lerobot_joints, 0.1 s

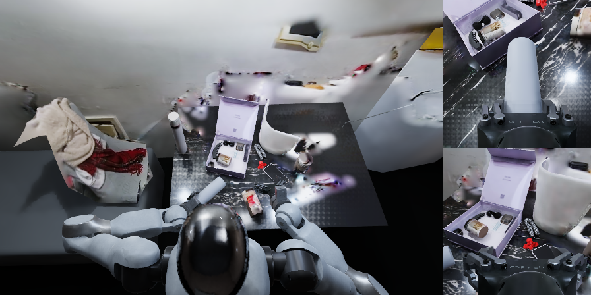R joints -88 38 18 137 59 -34 37, 426 -218 193, 82 13 -56, 16 -99 0, 102. L joints 33 -30 54 -125 -57 35 -37, 377 92 54, 58 -31 -75, -70 -66 -27, 63. Camera -84 -23 1309, 52 1 -85, 0 -100 -2
{"right_j1.pos": -87.9, "right_j2.pos": 38.3, "right_j3.pos": 18.3, "right_j4.pos": 137.2, "right_j5.pos": 59.2, "right_j6.pos": -34.0, "right_j7.pos": 37.0, "right_grip.pos": 100, "left_j1.pos": 33.4, "left_j2.pos": -29.6, "left_j3.pos": 54.3, "left_j4.pos": -125.2, "left_j5.pos": -57.0, "left_j6.pos": 34.6, "left_j7.pos": -37.1, "left_grip.pos": 62}

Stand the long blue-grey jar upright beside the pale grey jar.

{"right_j1.pos": -87.9, "right_j2.pos": 38.3, "right_j3.pos": 18.3, "right_j4.pos": 137.2, "right_j5.pos": 59.2, "right_j6.pos": -34.0, "right_j7.pos": 37.0, "right_grip.pos": 100, "left_j1.pos": 24.2, "left_j2.pos": -25.1, "left_j3.pos": 59.4, "left_j4.pos": -126.7, "left_j5.pos": -51.0, "left_j6.pos": 35.9, "left_j7.pos": -28.6, "left_grip.pos": 22}
